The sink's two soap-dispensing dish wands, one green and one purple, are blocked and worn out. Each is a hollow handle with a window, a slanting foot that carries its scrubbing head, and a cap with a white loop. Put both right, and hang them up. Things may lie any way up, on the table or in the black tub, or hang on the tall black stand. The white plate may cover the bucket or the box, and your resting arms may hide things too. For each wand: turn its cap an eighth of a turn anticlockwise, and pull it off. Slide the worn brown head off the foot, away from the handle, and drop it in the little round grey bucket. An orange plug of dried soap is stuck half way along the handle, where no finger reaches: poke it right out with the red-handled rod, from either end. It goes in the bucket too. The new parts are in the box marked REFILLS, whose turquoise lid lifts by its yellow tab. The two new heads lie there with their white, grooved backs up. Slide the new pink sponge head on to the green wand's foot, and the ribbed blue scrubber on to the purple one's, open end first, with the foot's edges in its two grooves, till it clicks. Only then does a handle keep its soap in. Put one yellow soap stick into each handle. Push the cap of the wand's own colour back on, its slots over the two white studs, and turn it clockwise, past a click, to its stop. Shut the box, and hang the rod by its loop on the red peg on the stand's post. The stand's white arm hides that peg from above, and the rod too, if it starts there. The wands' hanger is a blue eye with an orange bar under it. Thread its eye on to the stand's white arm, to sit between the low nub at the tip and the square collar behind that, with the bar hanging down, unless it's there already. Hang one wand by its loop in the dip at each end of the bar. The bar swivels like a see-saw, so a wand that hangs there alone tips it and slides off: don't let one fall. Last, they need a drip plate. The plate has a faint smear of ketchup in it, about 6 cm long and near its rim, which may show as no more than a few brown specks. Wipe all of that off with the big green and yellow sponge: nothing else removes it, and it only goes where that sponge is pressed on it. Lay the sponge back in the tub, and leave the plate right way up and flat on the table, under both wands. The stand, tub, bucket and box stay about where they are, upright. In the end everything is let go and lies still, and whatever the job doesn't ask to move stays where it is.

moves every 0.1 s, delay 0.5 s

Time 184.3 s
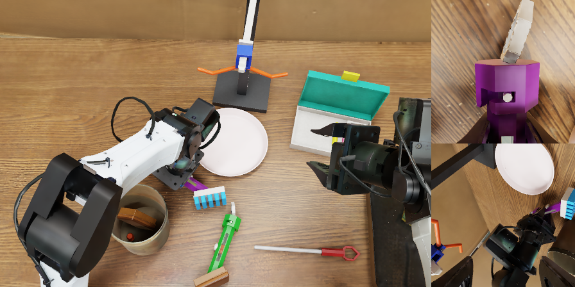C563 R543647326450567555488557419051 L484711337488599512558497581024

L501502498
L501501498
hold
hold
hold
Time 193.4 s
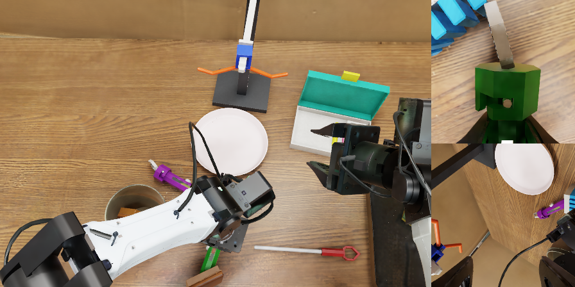C563 R543647326450567555488557419051 L506703302505600507595498469024

R467501499506486466509 L507465517471468472490
R466499502512485459512 L509470525471468472490
R469499505516486456507 L509471532471468471490
R471495506522487456510 L511472547473470471490
R472492507526487457507 L512473559474471471490
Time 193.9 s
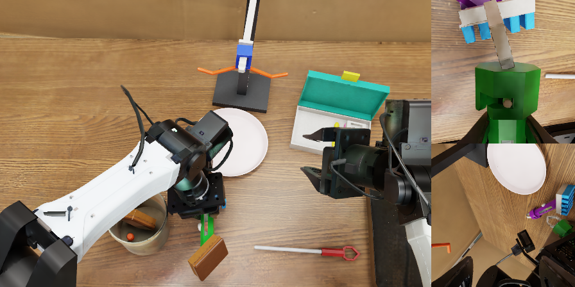C563 R539649323451571550497556417053 L501689308527595483596475515024

R471486505531487459506 L512479564480477475490
R469481503535486462500 L511483563484483479490
R476487513531490470500 L511484549490490485490
R483494524527494478500 L509486537495494488490
R494501530519499485500 L507483520497496491490
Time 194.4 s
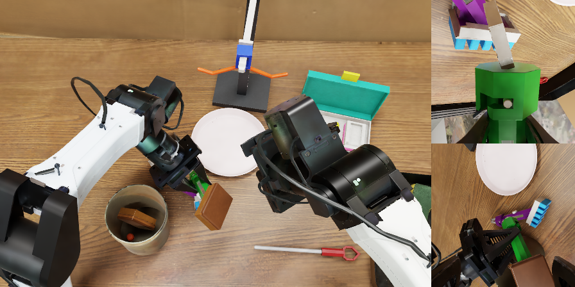C563 R519651318473585546548553430071 L500685323561574473570466563024

R501512526511500488500 L506481511499497492490
R503510518506501491500 L505481506499498494490
R503506511504501493500 L504482505499498494490
R502502508503502495500 L504483505499498495490
R502502507503502496500 L504484505499498495490
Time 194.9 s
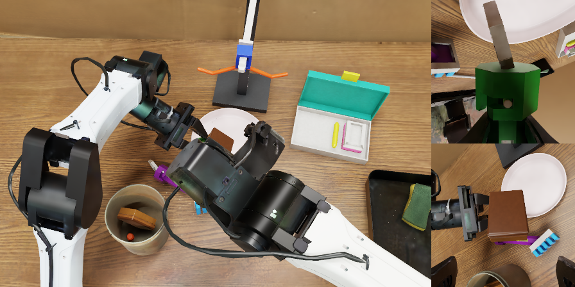C563 R505650320491573568578548460075 L502687344576559474552468579024

R502502507503502497500 L503487504500498496490
R502502507503502497500 L501492502499499497490
R502502506502502497500 L500495501
R501502504501502498500 L500497501
R500500502
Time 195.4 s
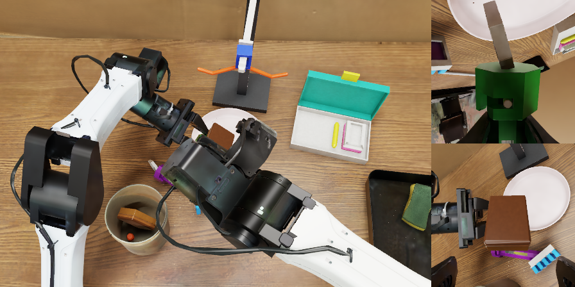C563 R505652323494570571582545464075 L503685345578557474550467580024

R500498501
R500498500
R499498500
R499498500
R499498500
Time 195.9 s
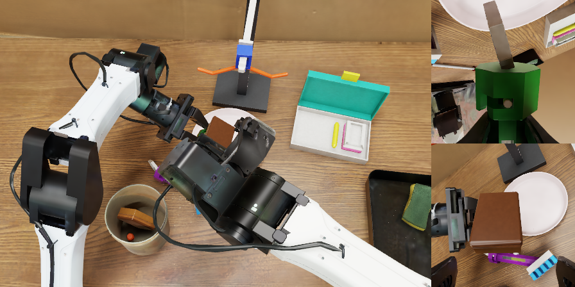C563 R506653325497569573583542463075 L504681346580554475548466581024

R499498500
R499498500
R499498500
R499498500
R499498500
R499498500
R499498500
R499498500
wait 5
R498504505499499499500
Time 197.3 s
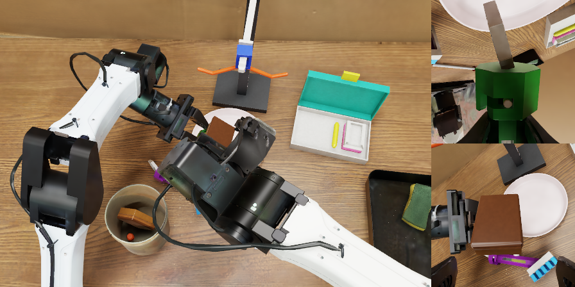C563 R506653325497568573582543463075 L504682346580554475548467581024

R496507510498498498500
R495511514496497497500
R493512515495495497500
R493511513496494497500
R492511512497494498500
R493510510498495498500
R495510509498496498500
R496507505499497498500
R497506505500497499495
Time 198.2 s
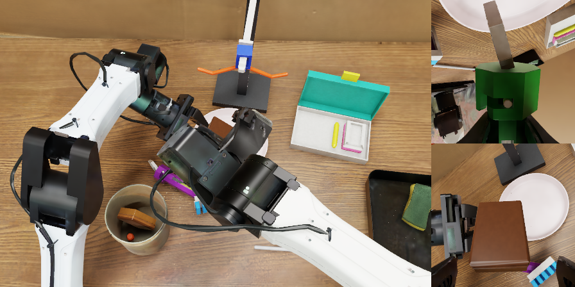C563 R505656330499571570583540461075 L504682346580554475548466581024

R497506505500498500495
R499508505499498499495
R499512504498498498495
R499513505499498498495
R499512503499498498495
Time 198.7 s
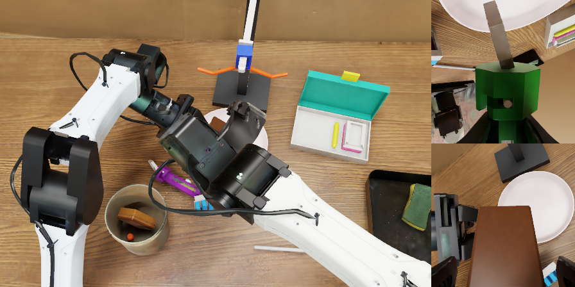C563 R504659333498573569584538463075 L504682346580554475548466581024

R501512500498498497495
R501513499498498497495
R501513498498498497500
R501513498498498497500
R501512498498498497500
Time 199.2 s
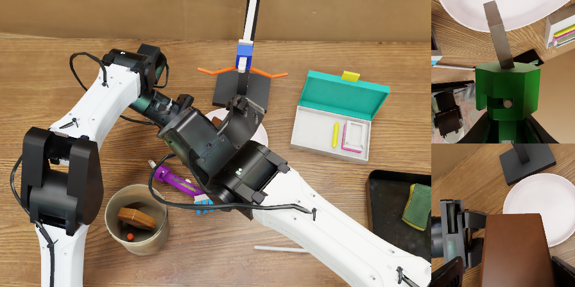C563 R503659336496571570584541463065 L504682346580554475548466581024

R501510498498498497500
R501507498498499498495
R501504499499499499495
R501502500499500499495
R501501500500500500495
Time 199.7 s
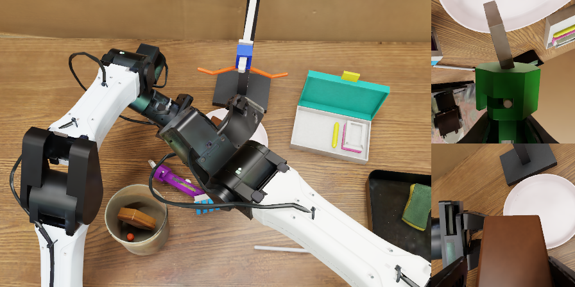C563 R503660337496571570584540464060 L503682346580554475548466581024

R500500500500500500495
R500499500500500500495
R500499500500500500495
R500499500500500500495
R500499500500500500495
